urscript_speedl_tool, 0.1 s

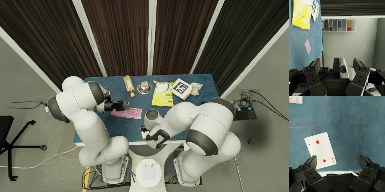R 44 1147 328, 1 100 0, 100 -1 2, 85. L -120 1002 470, 100 0 2, 0 -100 0, 68. Camera 1189, 0 88 48, 100 0 0

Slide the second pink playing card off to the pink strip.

speedl(in_tool([0.032, -0.011, 0.036, 0.00, 0.00, 0.00]), a=5) # right
rq_move(0) # right
speedl(in_tool([0.000, 0.000, 0.000, 0.00, 0.00, 0.00]), a=5) # left
rq_move(51) # left
